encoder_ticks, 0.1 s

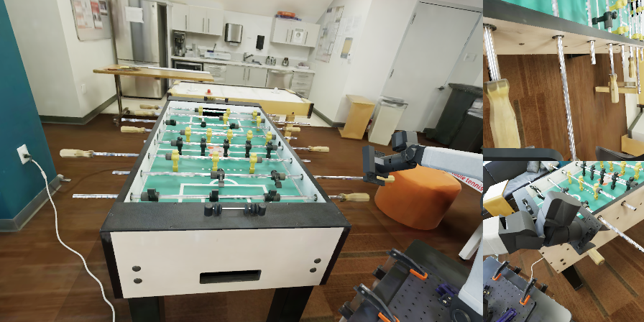R joints -38 107 89 -25 -19 -87, 423 -320 187, 75 -18 -64, 51 -46 73, 74. Camera 162 610 607, 64 -60 -47, -63 -76 11
1611,3263,3065,1761,1837,1053,74

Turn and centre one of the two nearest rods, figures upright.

1542,3325,3100,1815,1823,978,74
